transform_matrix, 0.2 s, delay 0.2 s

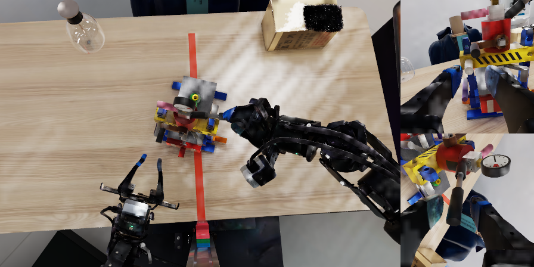R 289 -66 248, 40 72 -56, 33 46 82, 28. L 236 95 158, 93 -33 17, -30 -94 -16, 26. Camera 154 1 750, 22 -2 -98, -5 -100 1
right matrix: -0.854 0.331 0.401 0.289 0.517 0.458 0.722 -0.066 0.055 0.825 -0.563 0.248; gripper: 0.028
left matrix: -0.214 -0.302 0.929 0.236 -0.102 -0.939 -0.328 0.095 0.972 -0.164 0.170 0.158; gripper: 0.026

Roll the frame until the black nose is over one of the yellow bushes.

right matrix: -0.847 0.345 0.404 0.295 0.528 0.453 0.719 -0.058 0.065 0.822 -0.566 0.240
left matrix: -0.212 -0.301 0.930 0.236 -0.104 -0.939 -0.328 0.095 0.972 -0.166 0.168 0.158; gripper: 0.027
